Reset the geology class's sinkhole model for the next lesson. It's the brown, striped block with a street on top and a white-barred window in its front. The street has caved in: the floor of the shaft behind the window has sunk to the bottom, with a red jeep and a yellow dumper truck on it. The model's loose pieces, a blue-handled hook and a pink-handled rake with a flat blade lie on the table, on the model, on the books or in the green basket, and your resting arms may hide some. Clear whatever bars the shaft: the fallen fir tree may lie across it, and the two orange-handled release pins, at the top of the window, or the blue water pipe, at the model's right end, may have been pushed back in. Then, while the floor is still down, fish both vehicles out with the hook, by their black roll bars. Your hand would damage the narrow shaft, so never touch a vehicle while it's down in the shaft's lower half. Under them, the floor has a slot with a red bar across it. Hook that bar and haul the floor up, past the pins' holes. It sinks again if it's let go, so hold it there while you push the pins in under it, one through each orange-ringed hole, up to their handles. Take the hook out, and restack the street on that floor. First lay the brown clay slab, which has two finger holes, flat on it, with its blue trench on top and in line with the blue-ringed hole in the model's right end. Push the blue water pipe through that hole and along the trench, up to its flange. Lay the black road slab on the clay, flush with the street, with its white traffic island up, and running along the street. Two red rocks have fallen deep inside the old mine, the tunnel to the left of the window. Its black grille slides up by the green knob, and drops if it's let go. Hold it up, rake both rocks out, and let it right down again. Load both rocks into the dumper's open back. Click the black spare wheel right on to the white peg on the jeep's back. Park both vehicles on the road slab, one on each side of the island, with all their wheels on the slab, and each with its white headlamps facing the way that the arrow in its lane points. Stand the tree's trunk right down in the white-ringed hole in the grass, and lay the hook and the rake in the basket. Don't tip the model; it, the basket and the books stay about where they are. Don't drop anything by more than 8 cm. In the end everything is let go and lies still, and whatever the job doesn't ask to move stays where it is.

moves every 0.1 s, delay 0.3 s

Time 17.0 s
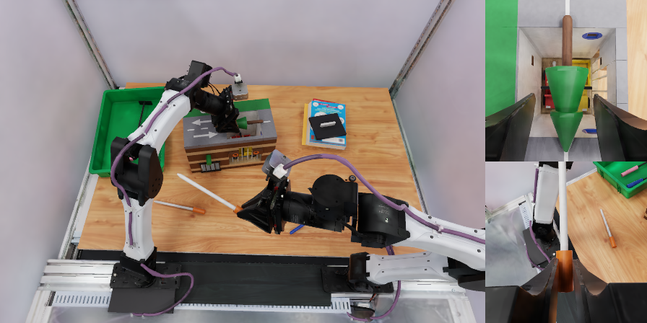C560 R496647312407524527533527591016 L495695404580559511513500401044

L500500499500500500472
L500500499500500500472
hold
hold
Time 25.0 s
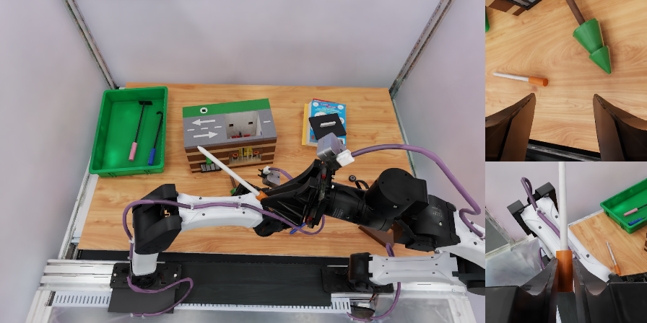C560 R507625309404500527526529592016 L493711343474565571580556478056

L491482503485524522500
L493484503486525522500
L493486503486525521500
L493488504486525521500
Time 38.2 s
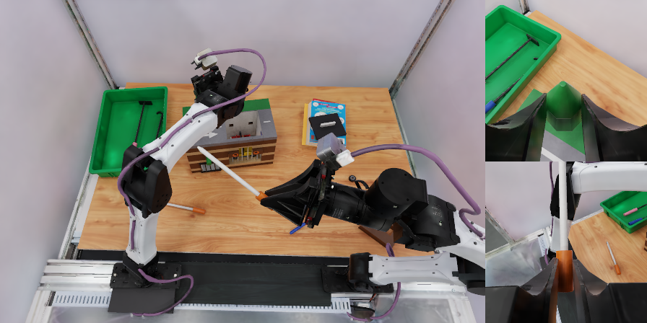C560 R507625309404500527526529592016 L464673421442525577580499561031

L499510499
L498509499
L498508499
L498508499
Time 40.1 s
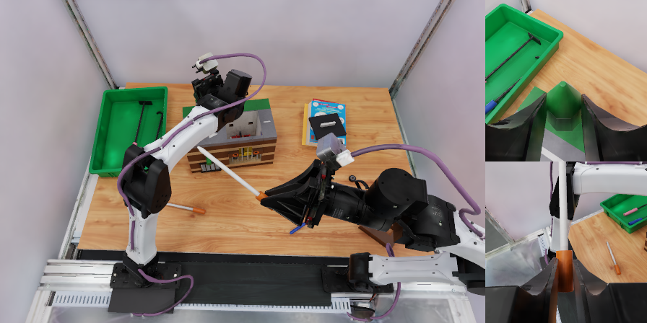C560 R507625309404500527526529592016 L463677421441524577579501561031

L500507501
L500506501
L500503501
hold
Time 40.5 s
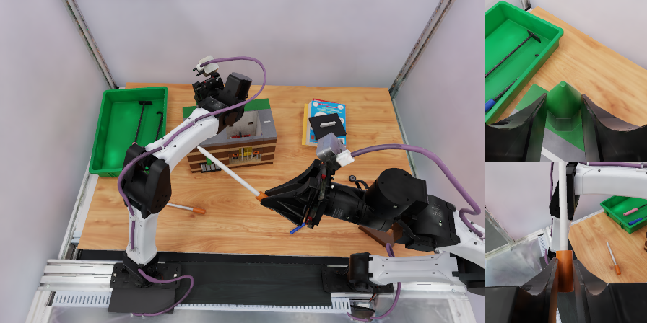C560 R507625309404500527526529592016 L463680421441525577579502561031

hold
hold
L500501500500500499525
L500501500500500499525
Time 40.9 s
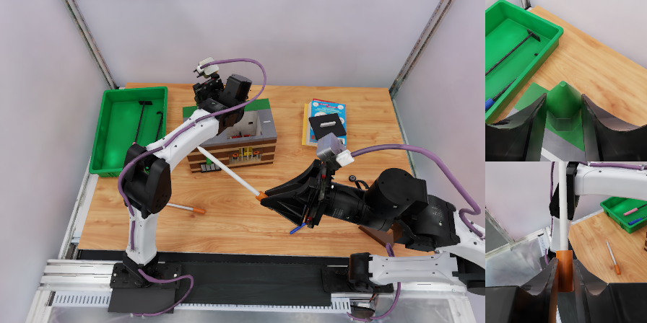C560 R507625309404500527526529592016 L463680421441524577579501561031

L500501500500500499523
hold
hold
hold
hold
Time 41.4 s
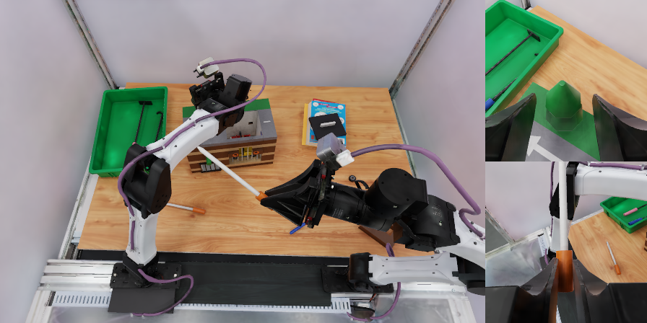C560 R507625309404500527526529592016 L463680421441524577579501561054

hold
hold
L508494491
L515488481
L521481469
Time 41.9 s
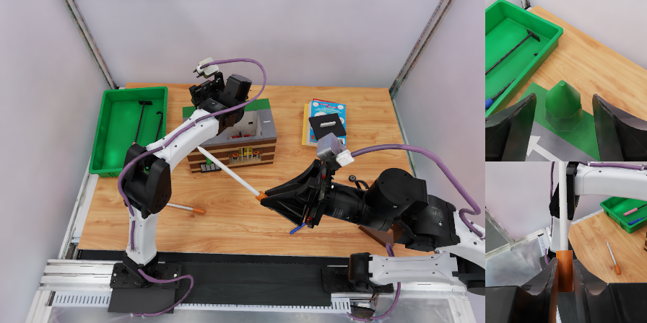C560 R507625309404500527526529592016 L463680421441524577579500561054

L524472462500500500500
L507476455498500501500
L489485449495500503500
L473497442491500505500
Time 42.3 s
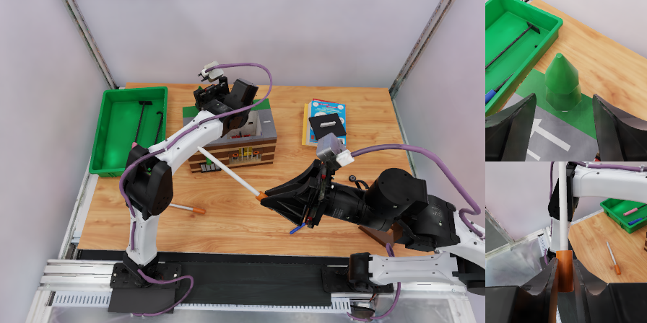C560 R507625309404500527526529592016 L470680414443527578581503559054

L468505437488501507500
L468512434485502507500
L472518430483505507500
L465520434479507502500
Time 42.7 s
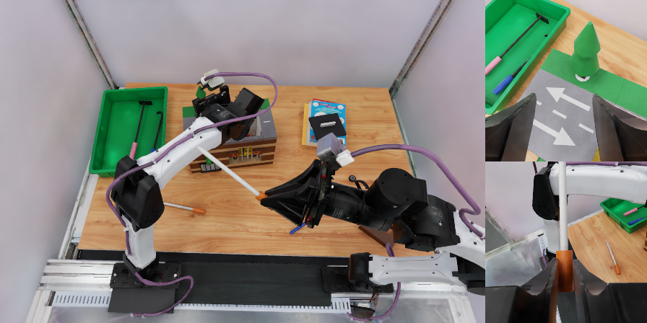C560 R507625309404500527526529592016 L465675398444531577582507557054

L458519439476509498500
L457511478477511488500
L459505514479512481500
L465513546481516477500
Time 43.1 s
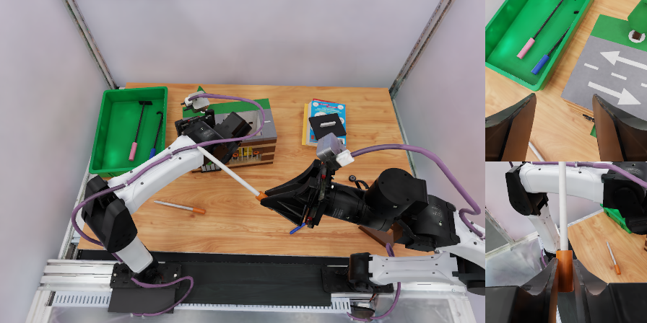C560 R507625309404500527526529592016 L455679377447541575585517551054

L477525560482523475500
L486538558484531475500
L489546554487535476500
L489553544490536479500
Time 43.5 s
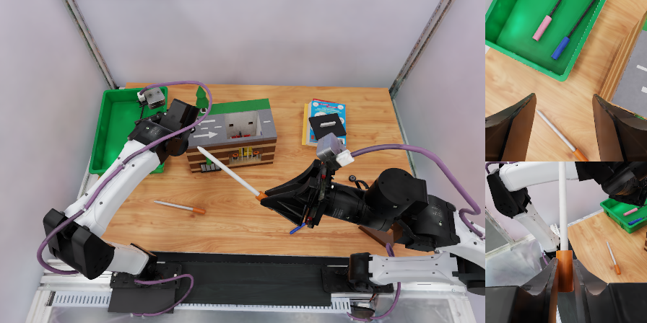C560 R507625309404500527526529592016 L434681381458564564587507549054

L488560535491537481500
L487566527491536484500
L485565524492535485500
L488556521495531487500
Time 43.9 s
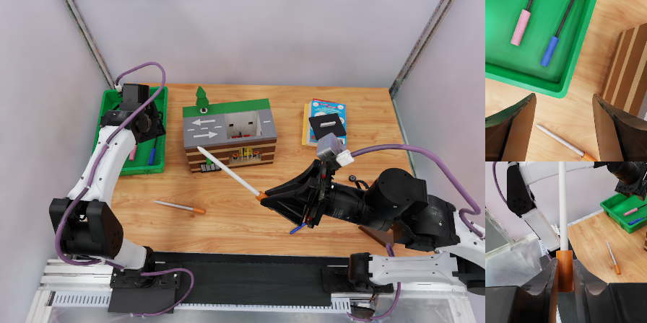C560 R507625309404500527526529592016 L423696391486580558595493532054

L490547519497528488500
L495535517500524490500
L495525518502520492500
L499511519505515494500
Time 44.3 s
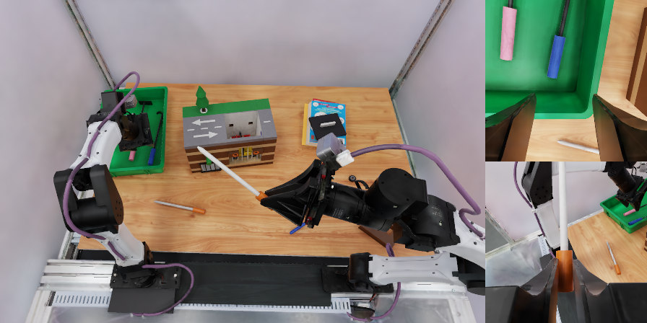C560 R507625309404500527526529592016 L415716394509588547598483513054

L501500520507512496500
L503495518507509497500
L503495517506507497500
L502495517506506497500
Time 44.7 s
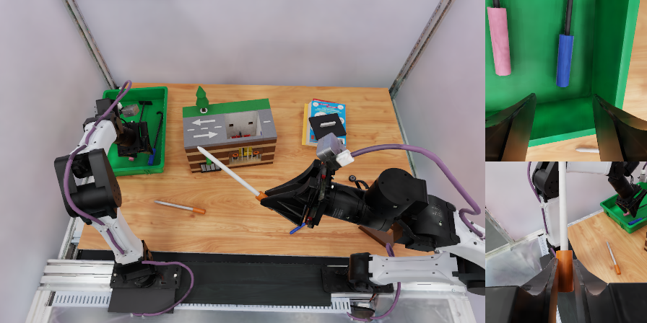C560 R507625309404500527526529592016 L413724394519589542597478503054

L502496516505505497500
L502498513504504498500
L501500507503503498500
L501501503
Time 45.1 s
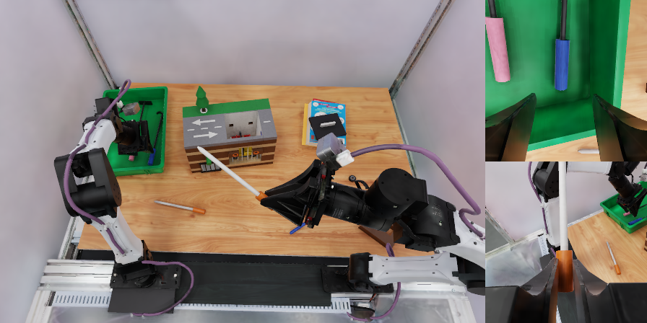C560 R507625309404500527526529592016 L414722396522587544597477498054

hold
hold
hold
hold
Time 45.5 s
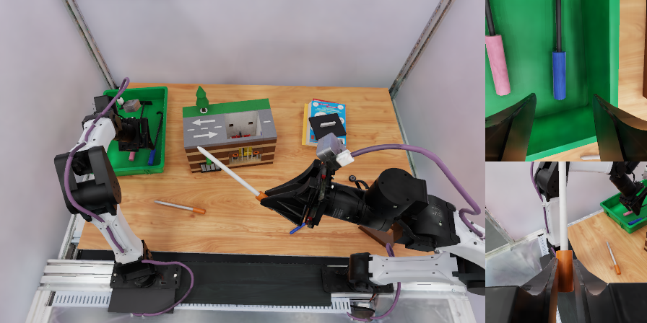C560 R507625309404500527526529592016 L414722398525585546597475495054

hold
L502508503499499500474
L503516507499499501474
L505525512499499501482
L505531514
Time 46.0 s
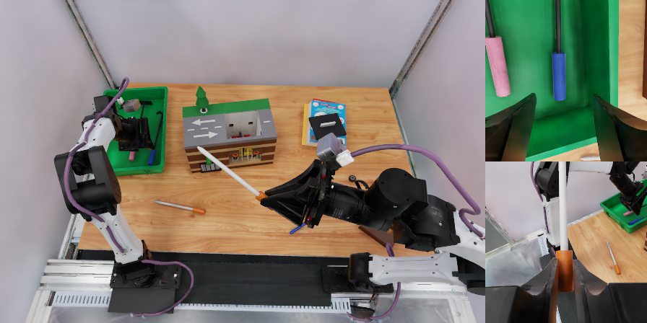C560 R507625309404500527526529592016 L414722398525585546597475494047

L506529512
L505526508
L503521503
L501519499499497501500
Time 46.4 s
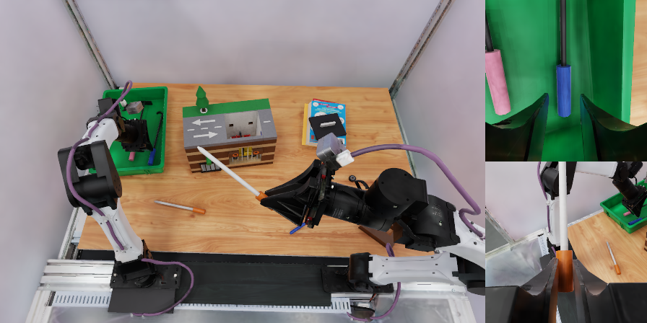C560 R507625309404500527526529592016 L415730402525585546597475494029

L502517495497497501500
L503515492496497501500
L503512491496497501500
L503511491496498501500
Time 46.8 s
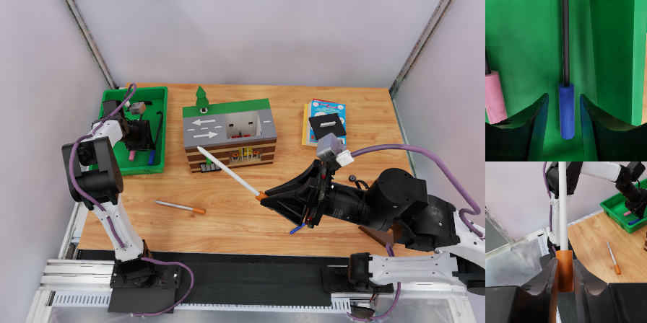C560 R507625309404500527526529592016 L415734405525584548597475493029

L503510490496498501500
L503510490496498501500
L503509491496498501500
L501505495498498501500
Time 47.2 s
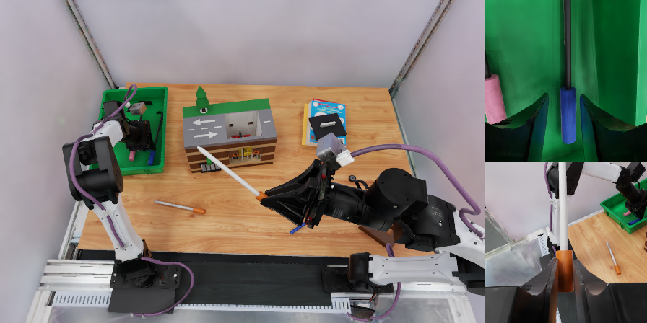C560 R507625309404500527526529592016 L415734405525584548597475493029

L500502497
L500502497
L500502497
L500502497
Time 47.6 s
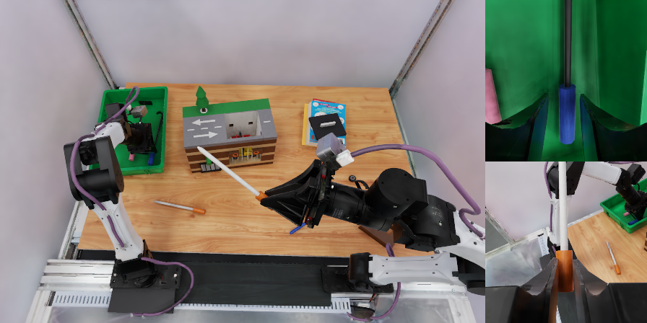C560 R507625309404500527526529592016 L415736404524585547597475496029

L500502497
L500502497
L500502497
L500501497
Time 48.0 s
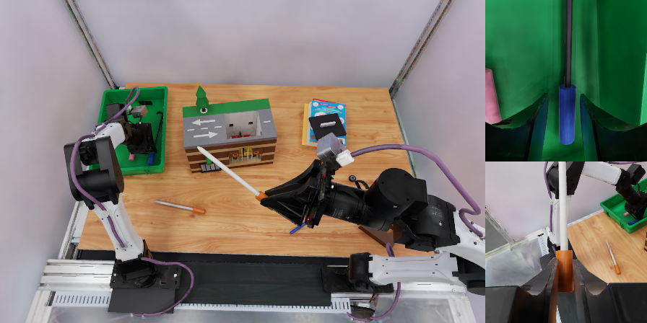C560 R507625309404500527526529592016 L415736404523585547597476496029

L500501497
L500501497
L500502497498500499471
L500501497498500499471
L501500498499501499483
L501500499499501499484
L501500499499501499484
L501500499499500499484
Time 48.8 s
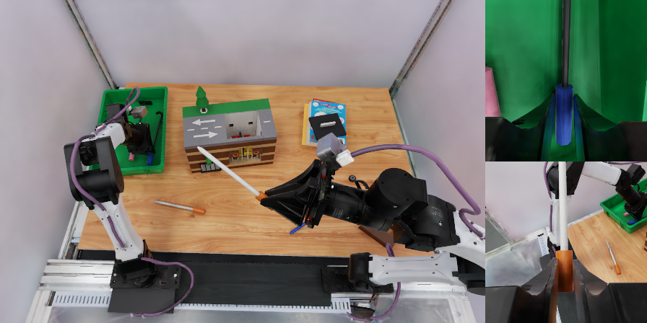C560 R507625309404500527526529592016 L415737404522585547597476496016

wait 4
L501486500
L501474500
L500457501
L499441506504500500490
L497430506507502501490
L496422505510503502490
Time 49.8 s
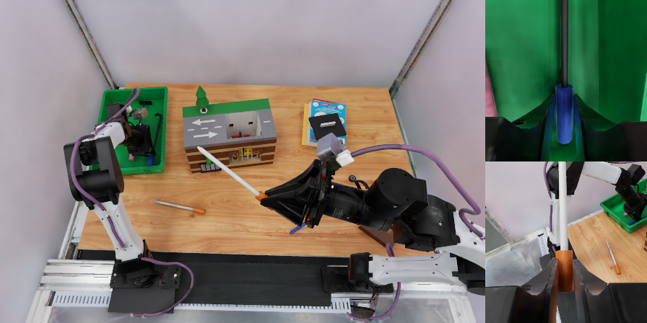C560 R507625309404500527526529592016 L416736400524588541597474498016

L494417494511506503490
L493414483511509503490
L492413473511514502490
L493413467512517502490
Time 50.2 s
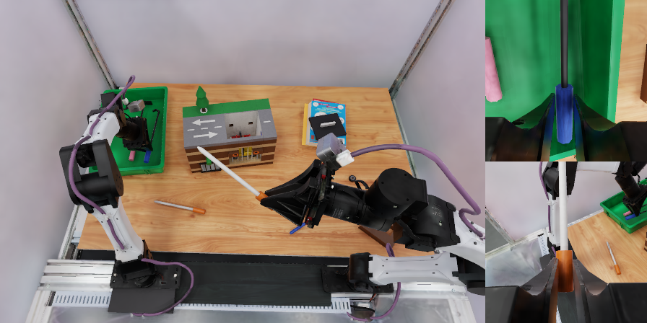C560 R507625309404500527526529592016 L416721398525589539597474497016

L501420458513526502490
L510428450514533502490
L521440443516542502490
L527449441518548502490
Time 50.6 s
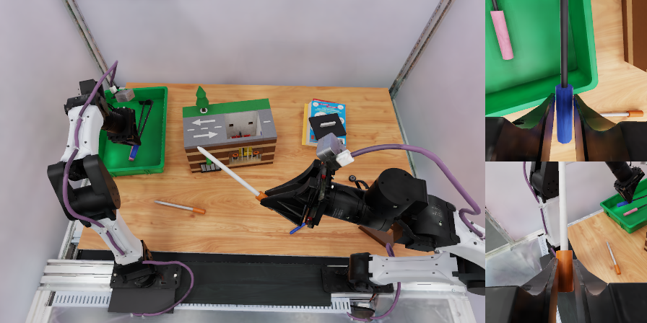C560 R507625309404500527526529592016 L413699388528588539596476485016

L533463444520553502490
L536477447521555502490
L542499456522554503490
L547516464523553505490
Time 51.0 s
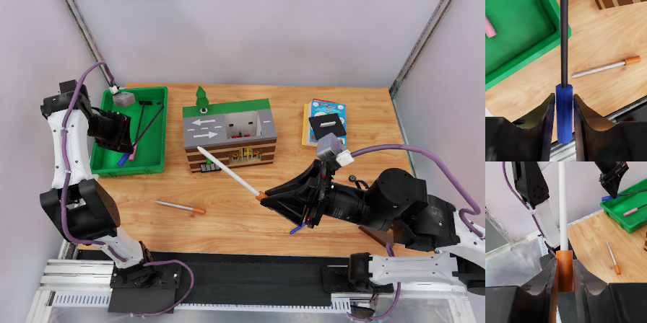C560 R507625309404500527526529592016 L418685370542585533582480447016

L551532482526549507490
L551541499530546508490
L546548516531539507490
L541552528531533507490
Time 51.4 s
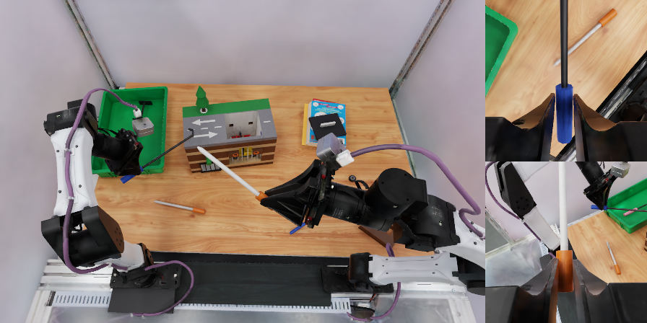C560 R507625309404500527526529592016 L431690353553583517546489412016

L536555537525529507490
L532557541521527508490
L522554543509523508490
L513554542498520508490
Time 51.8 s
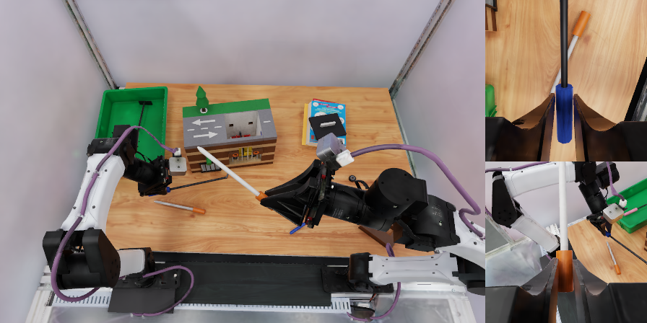C560 R507625309404500527526529592016 L446709349554584507509503400016

L505550536497513507490
L503542534502510504490
L503526528509506501490
L504515524511505500490
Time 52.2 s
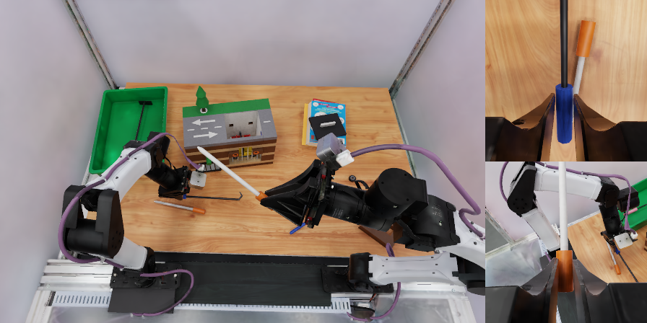C560 R507625309404500527526529592016 L451730355548587487488492401016

L504507520510503499490
L503503515509503500490
L503503512507502499490
L503503512507502499490
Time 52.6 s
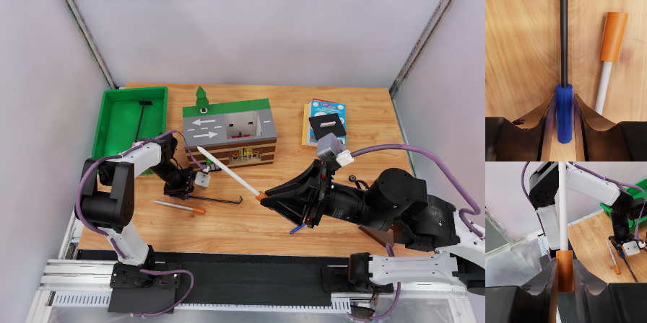C560 R507625309404500527526529592016 L451737358546588486484492402016

L503503512507502499490
L503503512507502499490
L503503512507502499490
L503502512507502499490
L502502512507502499490
L502502512507502499490
L503502512507502499490
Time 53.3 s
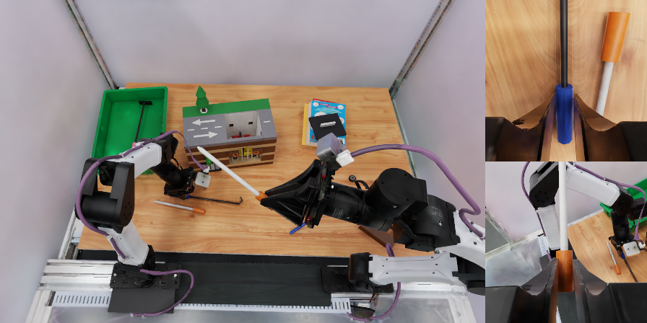C560 R507625309404500527526529592016 L451737358546588486484492402016

L503502512507502499490
L502502512507502499490
L502502512507502499527
L502502512507502499527
L502501511506502499524
L501500507503500500500
hold
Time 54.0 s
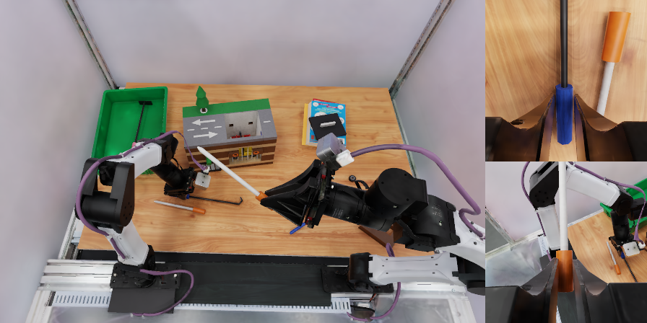C560 R507625309404500527526529592016 L451738359546588488482496402040

hold
hold
hold
hold
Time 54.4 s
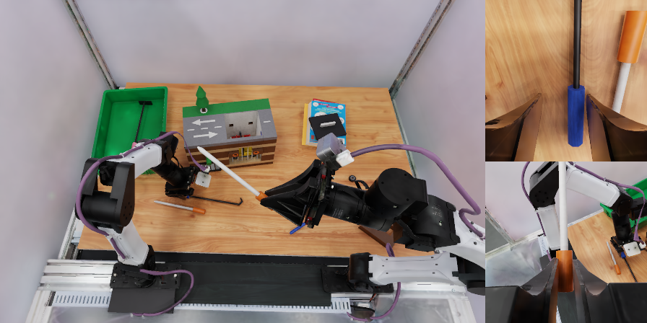C560 R507625309404500527526529592016 L451738361547588491482499402042

L496489499
L492477500
L486463502
L482449505
L479444494497489503500
L477446480491480506500
L479457462485469509500
L480464455480461511500
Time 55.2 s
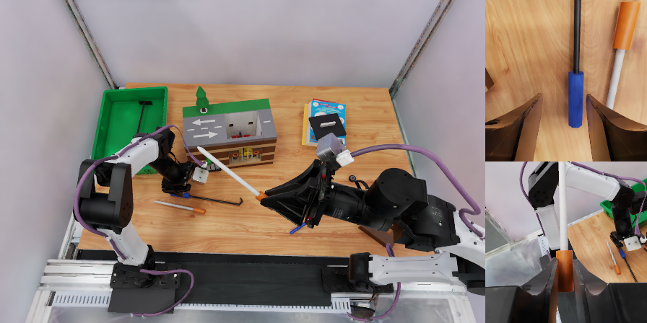C560 R507625309404500527526529592016 L448729364546589491483499401042

L481470453480455513500
L482474451479452513500
L485478450480450513500
L487481449480449512500
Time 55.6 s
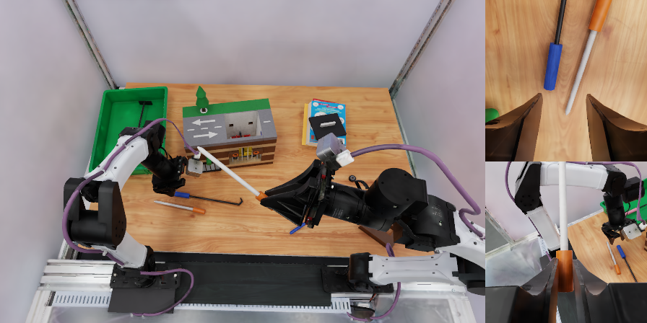C560 R507625309404500527526529592016 L443718354539592493512487402042

L490485454482448512500
L492487459484447512500
L495490467486447512500
L496491472487447512500
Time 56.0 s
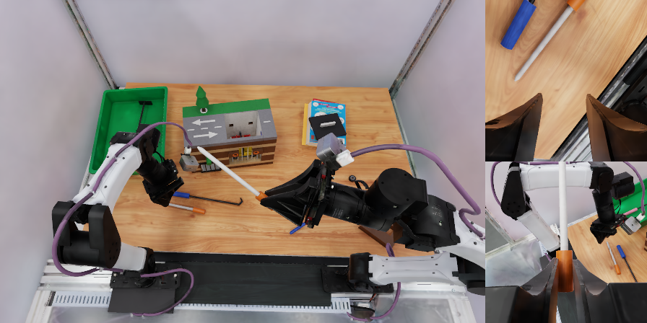C560 R507625309404500527526529592016 L440713343531595495555478419042

L498493479488447511500
L499495484489447511500
L501498491491446511500
L502499496492447512500
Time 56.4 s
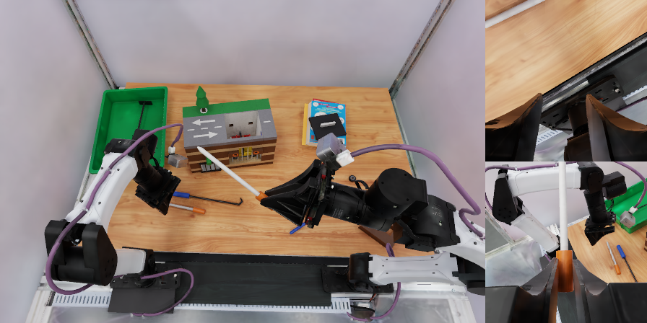C560 R507625309404500527526529592016 L439710336522597497587479456042

L504502504493446512500
L504504510494446512500
L505506519496446512500
L506506527498446512500
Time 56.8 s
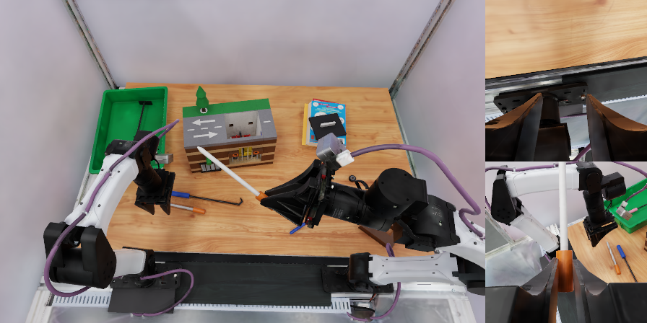C560 R507625309404500527526529592016 L440710335513599498599487503042

L508508538502446512500
L508508546506446512500
L508510552509446512500
L508510554512446512500
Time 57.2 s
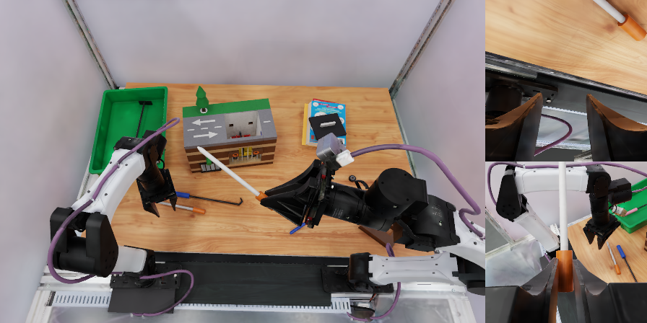C560 R507625309404500527526529592016 L442714338503600492587501548042

L506510553513448511500
L505509552514451510500
L502505545513458508500
L500502539512465507500
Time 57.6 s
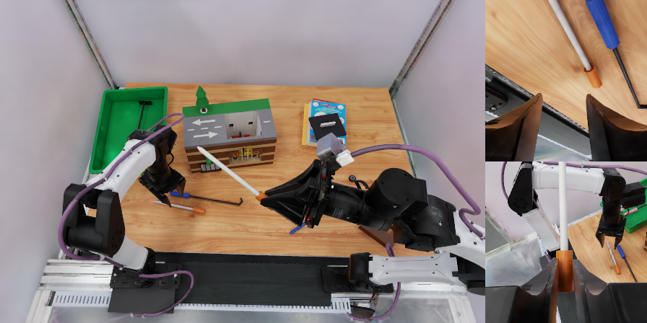C560 R507625309404500527526529592016 L446720351494600496556507583042

L498497528510476505500
L497494520508485504500
L496492515506491503500
L496492512505495502500
